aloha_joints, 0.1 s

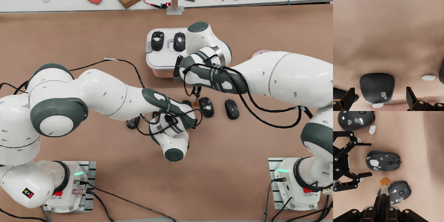R joints 76 25 -31 -108 20 114 -44, 358 -93 148, -25 -9 -97, 95 -21 -22, 14. L joints -37 41 -36 -119 103 126 45, 297 -28 24, 67 -16 -72, 25 97 2, 86. Camera -37 31 1053, 32 2 -95, -1 -100 -3
[-0.638, 0.712, -0.622, -2.080, 1.792, 2.202, 0.786, 0.96, 1.318, 0.430, -0.533, -1.880, 0.353, 1.990, -0.765, 0.16]

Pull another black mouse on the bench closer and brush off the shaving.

[-0.642, 0.729, -0.617, -2.064, 1.809, 2.206, 0.758, 0.97, 1.318, 0.433, -0.533, -1.875, 0.352, 1.987, -0.763, 0.00]
